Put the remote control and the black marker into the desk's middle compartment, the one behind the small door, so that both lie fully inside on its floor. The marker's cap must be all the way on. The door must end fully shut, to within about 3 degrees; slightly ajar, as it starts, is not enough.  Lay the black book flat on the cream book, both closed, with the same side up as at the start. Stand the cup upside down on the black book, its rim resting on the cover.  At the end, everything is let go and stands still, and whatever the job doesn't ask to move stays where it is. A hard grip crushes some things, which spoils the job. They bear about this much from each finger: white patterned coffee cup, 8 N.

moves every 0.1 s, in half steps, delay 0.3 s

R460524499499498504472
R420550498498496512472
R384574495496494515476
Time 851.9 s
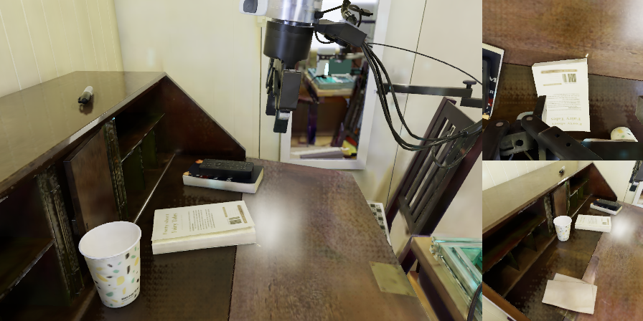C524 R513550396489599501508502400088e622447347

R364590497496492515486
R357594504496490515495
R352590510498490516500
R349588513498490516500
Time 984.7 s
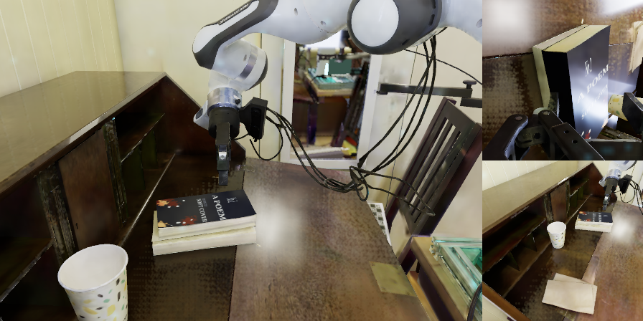C524 R488587419500559419503419441066e562501394

R520506501502492494500
R514502501502494497500
R507502501
hold
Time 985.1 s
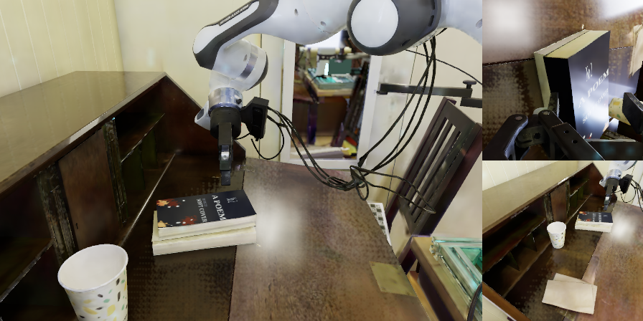C524 R491588419503559420502419441066e562502394

hold
hold
hold
hold
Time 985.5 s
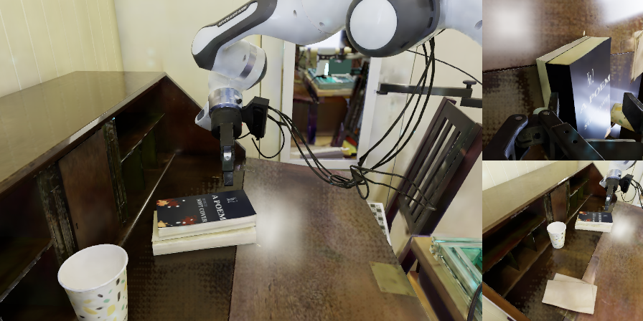C524 R491588419505560420502420440066e562502394

hold
hold
hold
R508486483520492488522
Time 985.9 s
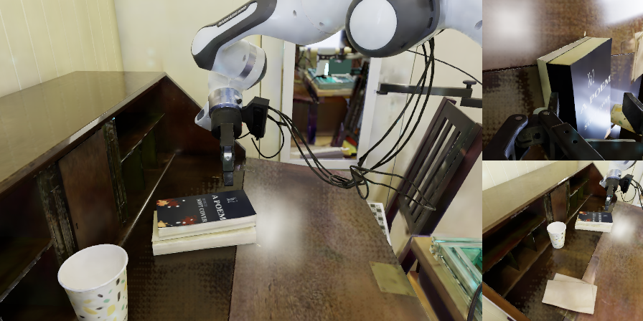C524 R491588419505560420503420440066e561502393

R518472468543482475522
R521458451563472466518
R518442432574468464509
R521436419576462471500
R529440416576460478500
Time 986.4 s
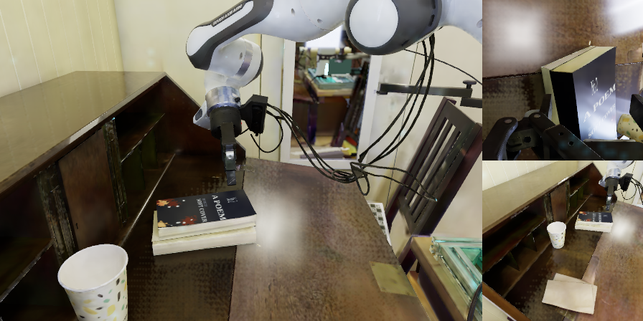C524 R494588418518569430502429430088e559496387

R534452412571454485500
R537462412566450491500
R535470408561444494500
R530474404557438499500
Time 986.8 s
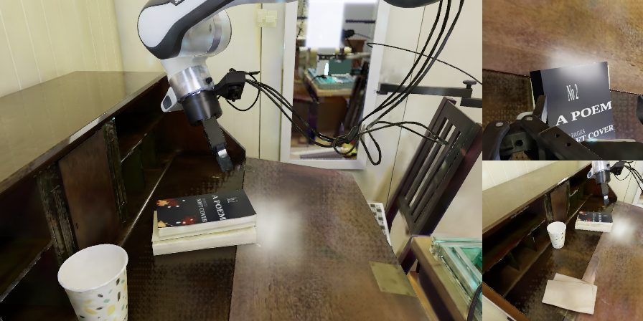C524 R493579408543585470514461409088e557481367

R524478399552434503500
R518482397546430503500
R512488392540426504500
R504492391538422504500
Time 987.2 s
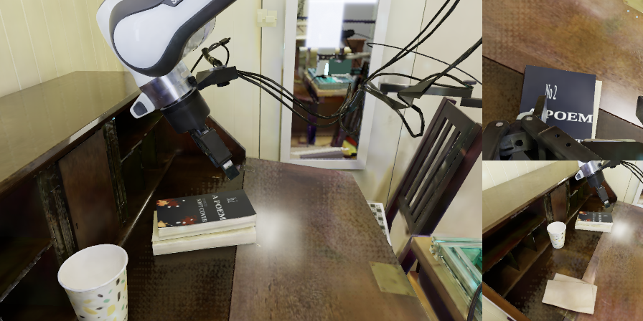C524 R493574396550586514543489410088e563469350

R497498391532420505500
R493502390530418504500
R487508390527416501500
R483512392526416500500
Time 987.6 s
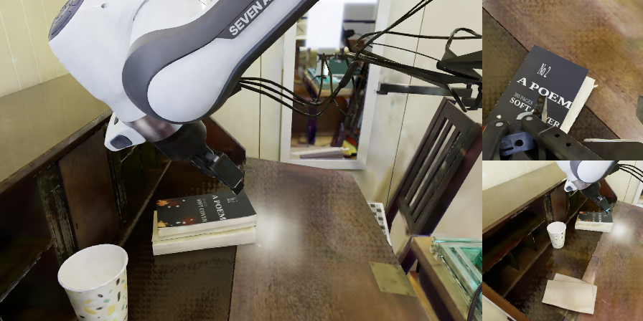C524 R491571382538577551575506434088e570462339

R478518393524416499500
R474522395524416499500
R471528398524416499500
R470532400522414497500
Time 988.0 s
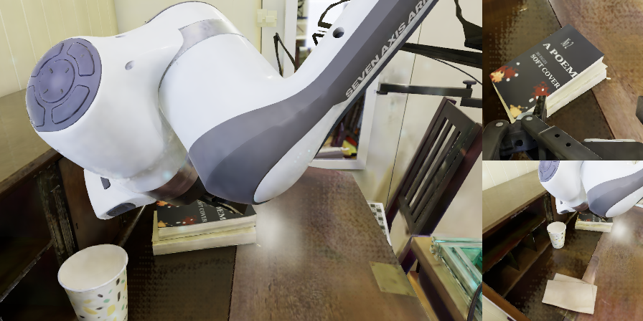C524 R485572367513565575596512473088e574460332

R469538404522414497500
R466544407524414499500
R466552411523416500500
R465560416522416502500
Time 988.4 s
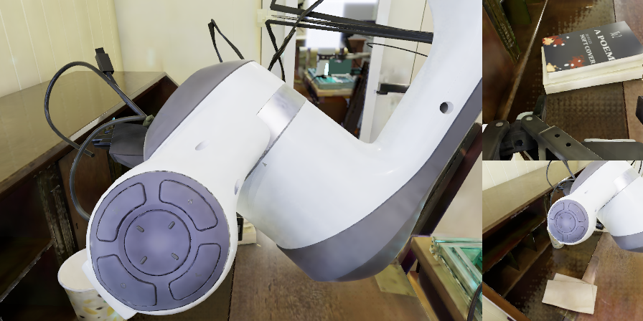C524 R477574354478551583598511519088e575460327

R466566420520416503500
R469568427518416504500
R472570432515416504500
R474572436515416504500
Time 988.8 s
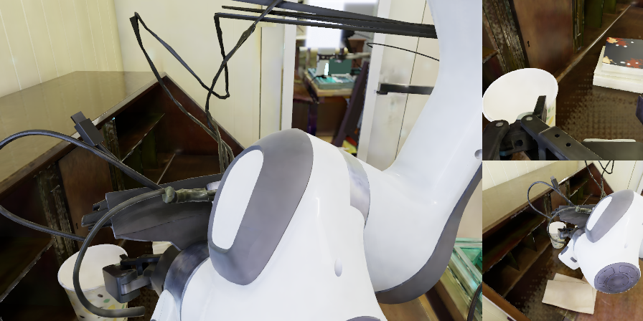C524 R467578343442536573579506561088e574461324

R492560455507442498500
R512548472499468494500
R522532482495488493500
R525522484492494494500
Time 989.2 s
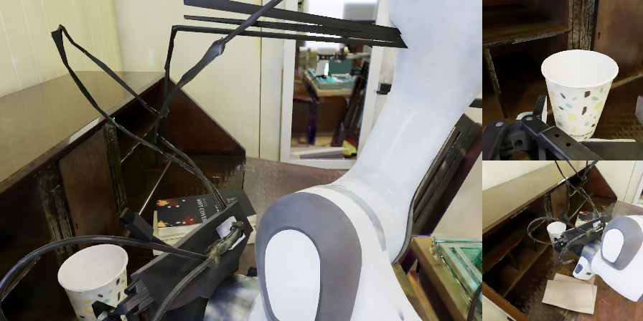C524 R459585335414524546547499588088e570464322

R526520487492496494500
R527520488492498494500
R526520490493498492500
R521512493495498493500
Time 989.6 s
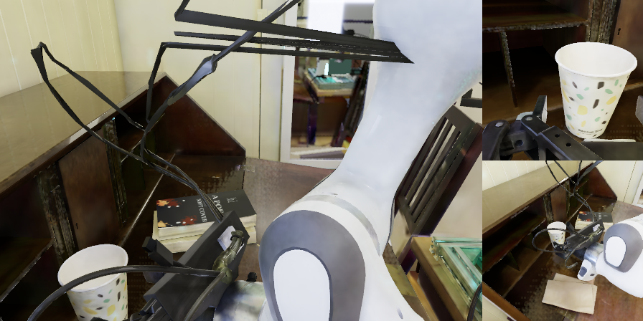C524 R458586334412524542543498590088e568466322

R512504497
R506496499
R503492500
R502492501
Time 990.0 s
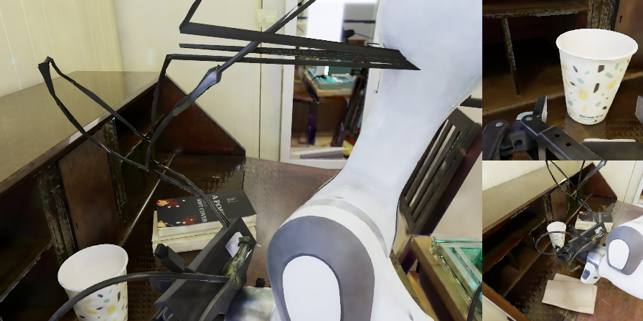C524 R461590333413527540542499591088e569466321

R500494503
hold
hold
R499502504
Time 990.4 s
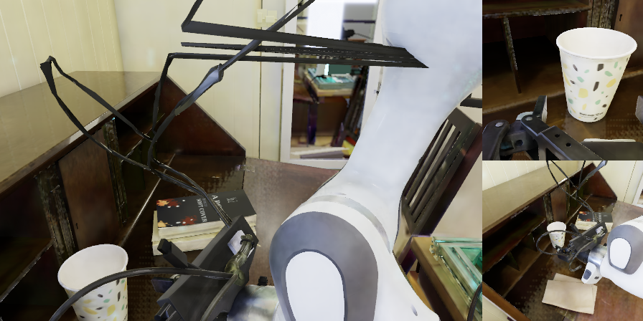C524 R461589332413528540542500591088e569465322

R499502504
R498502503
hold
hold
hold
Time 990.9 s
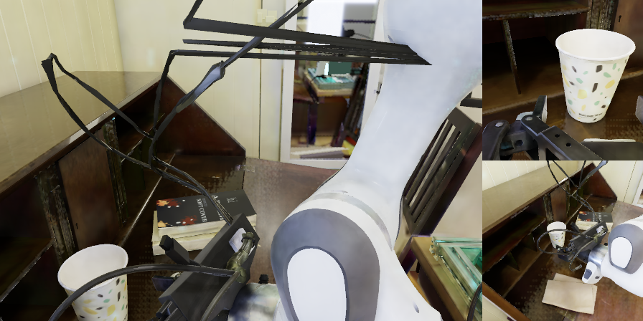C524 R462588333413528540542500591088e570465322

hold
R487516513498494499500
R476528527500488497500
R459536536497488498500
R445542543497492498500
R431542535
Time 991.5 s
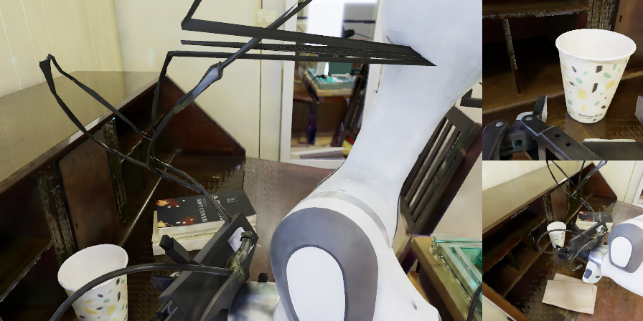C524 R461589333412528537539499592088e569465323

R422542525
R428540514
R435538508
R452534503
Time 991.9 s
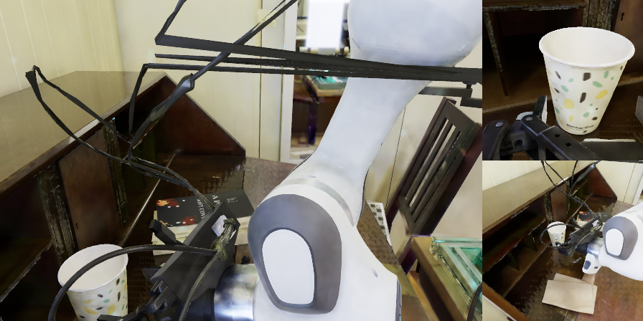C524 R454592341411530534535498593088e565468326

R463530501
R473526499
R478522498
R482518496496500502486
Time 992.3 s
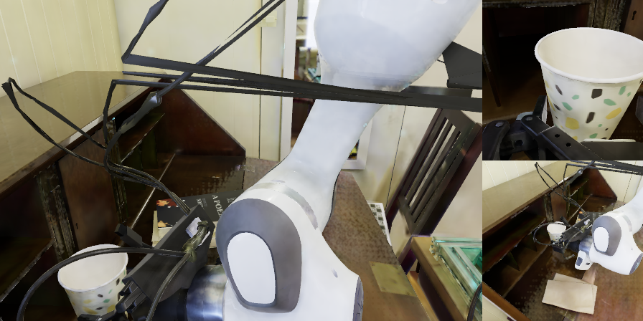C524 R448594342411530534535498594088e561471326

R485516496496500502486
R487516497496500502490
R488516498
R490516497
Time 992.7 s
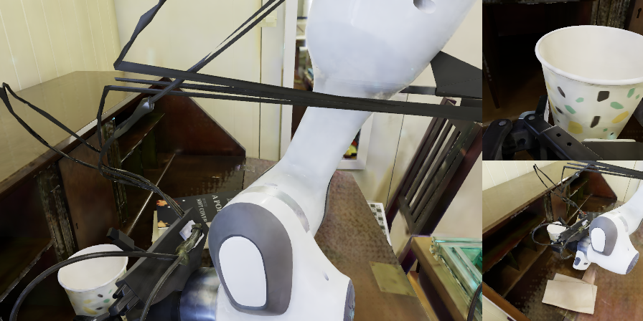C524 R447595342411530534535498594075e560473325

R492512497
R495506496
hold
R500496497
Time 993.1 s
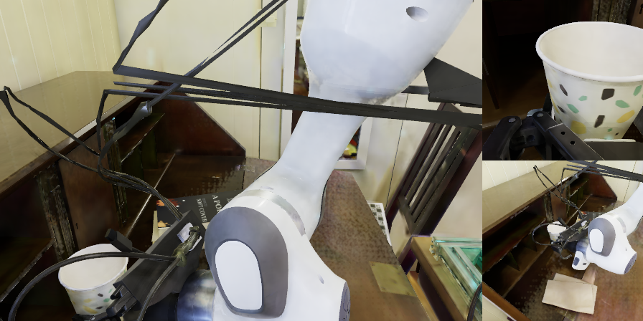C524 R446597342411530534535500593074e559474325

R502496497
R502496497
R504490498
R503484500
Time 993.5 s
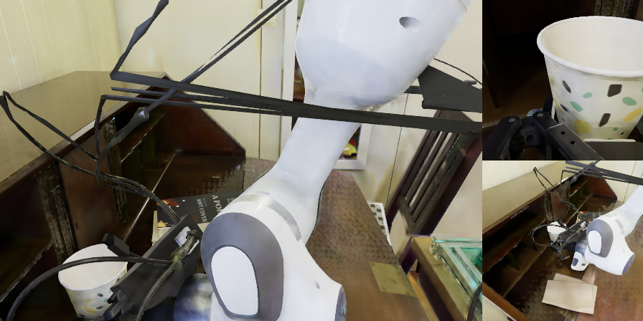C524 R445597342411530534535500594074e558475325

R503476502
R503468502
R504438501
R507412501
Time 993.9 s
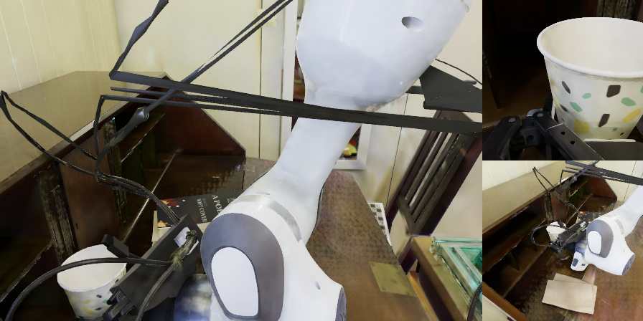C524 R445597342411530534535500594074e559474324

R509420502
R515440504
R522464505
R522484505
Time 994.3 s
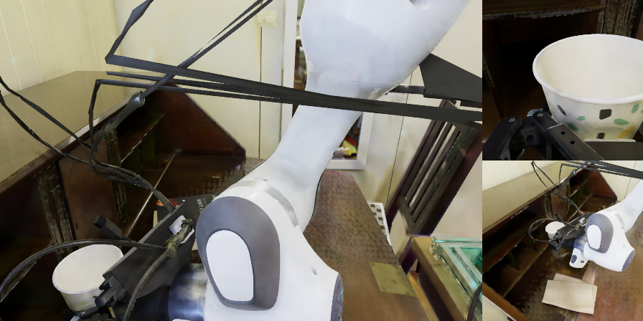C524 R443590341410529533535502594074e561472325

R522490505
R516490502
R510488503
R504488501
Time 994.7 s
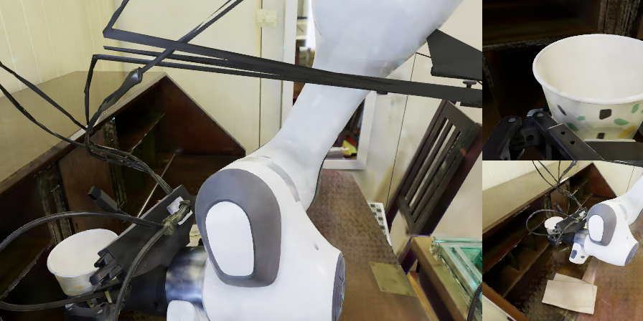C524 R444587342410530533535501594074e564469327

R502492501
hold
hold
R497504498
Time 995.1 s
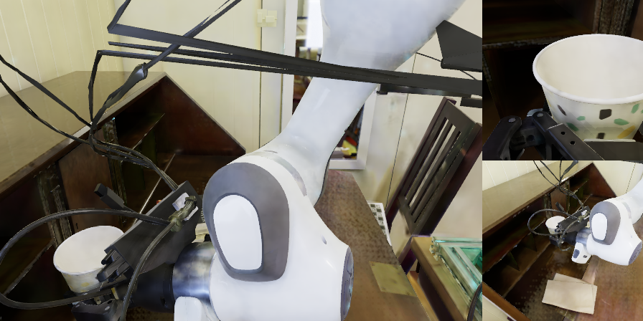C524 R445585342411530533535500594074e565467327

R497504498
R497502500
R496502502
R498502503
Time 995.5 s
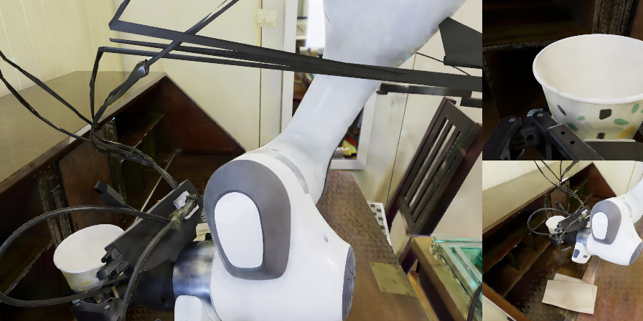C524 R446585342411530534535500594074e565467327

R498504503
R498504503
R499506502
R507484521481516511500
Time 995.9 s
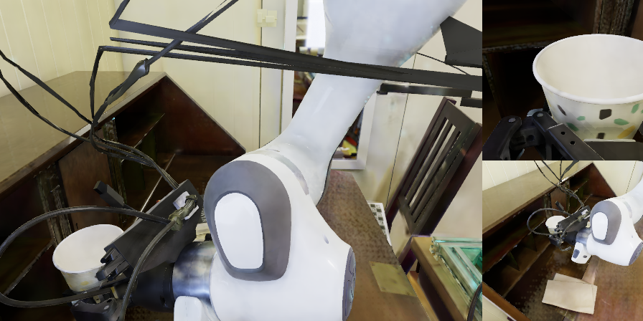C524 R445585342411530534535500594074e565467327

R516462541463534521500
R526446554446546533500
R532432559439550538500
R538428558437550544500
R541430561437550547500
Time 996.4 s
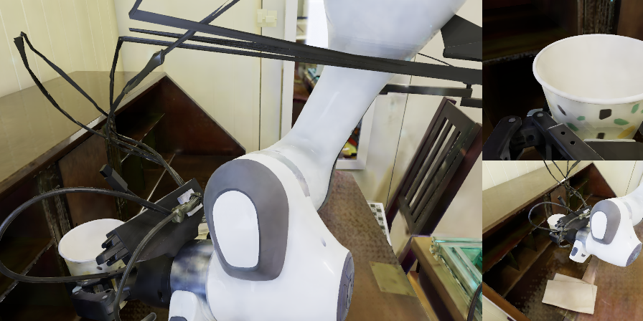C524 R446583346413527542547514587074e566466328

R541438561438550553500
R541446561439548554500
R540456559441548558500
R540462559443546559500
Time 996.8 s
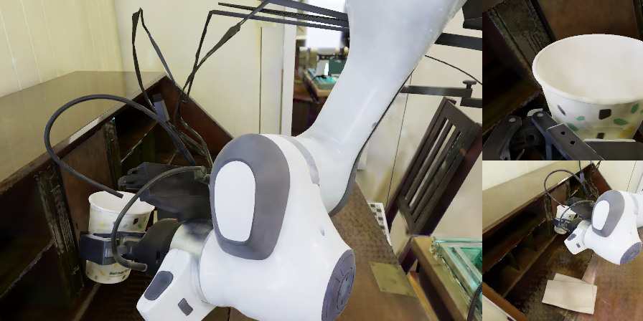C524 R450574356421523557560549563074e570463330

R538466558445546563500
R538470558448546566500
R535474559451546568500
R534476557454544571500
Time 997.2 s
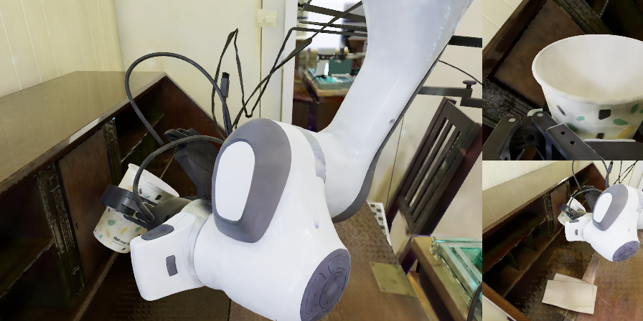C524 R456569366431520570553579530074e571462331

R531482558457542573500
R527486557460542576500
R524492557464542578500
R518498558467542581500
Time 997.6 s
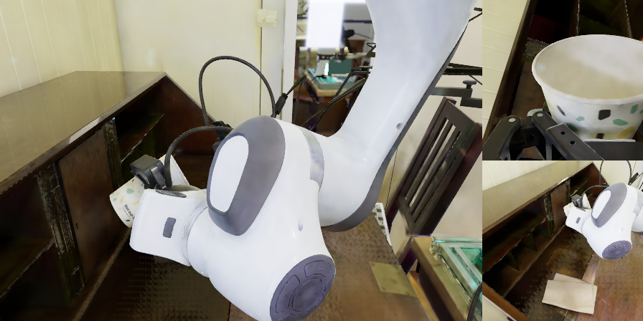C524 R462566375444516581527596500074e571462332

R515504558471540582500
R512508558473540583500
R512512558477538584500
R510512559480538586500
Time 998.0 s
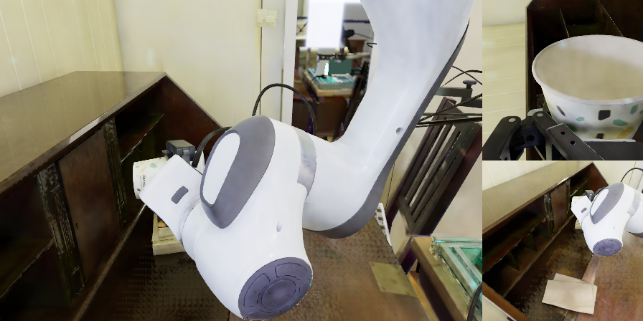C524 R468565384458512590486597481074e570463333

R510512559485538587500
R510514559489538588500
R510514559492536588500
R508516560496536589500
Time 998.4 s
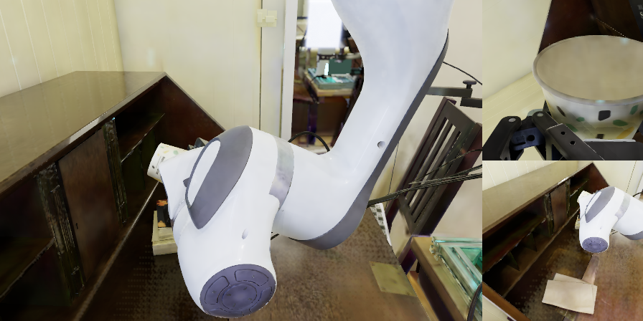C524 R473566394473508596445580478074e565466333

R510516561500534590500
R510516564503534589500
R510516564508534590500
R509516563509534591500
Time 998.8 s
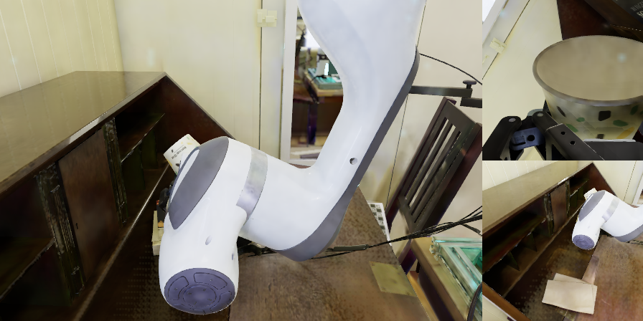C524 R478568402490504599413548489074e560471334

R498510544509524566500
R487504526506514541500
R481498511507506521500
R482494504506502512500
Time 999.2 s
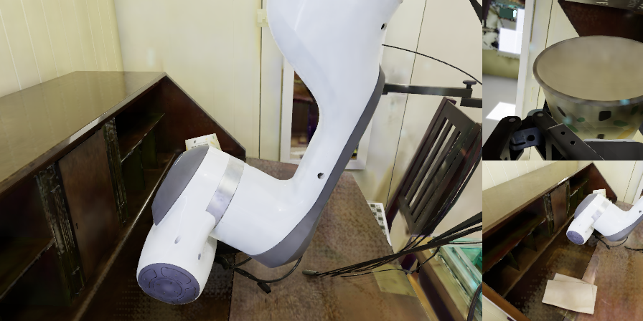C524 R483571411506502600401509506074e555476335

R483492502504500508500
R485492503504500508500
R488494503503500505500
R492496501
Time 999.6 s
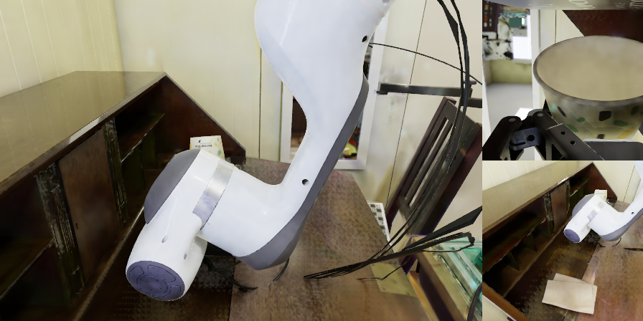C524 R482572412508501600400503508074e553479335

R494498498
R497500498
hold
hold
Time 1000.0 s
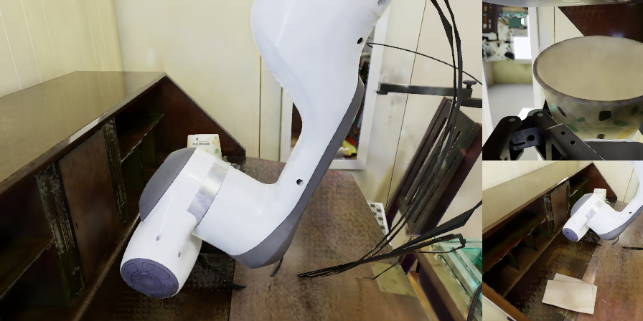C524 R481571413508500600400500508074e552479335

hold
hold
hold
hold
